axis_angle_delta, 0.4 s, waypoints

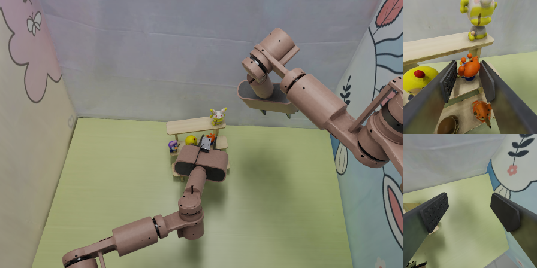R 630 -226 264, 30 -36 -88, -33 -91 26, 69. L 598 -22 133, 86 -14 -49, -17 -99 -1, 35. Camera 52 -15 1062, 52 2 -85, 3 -100 0

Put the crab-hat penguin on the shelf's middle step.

right gripper: 4.9
left position: -0.1 0.0 0.0; rotation: -0.90 0.43 -0.03 0.1; gripper: 4.8
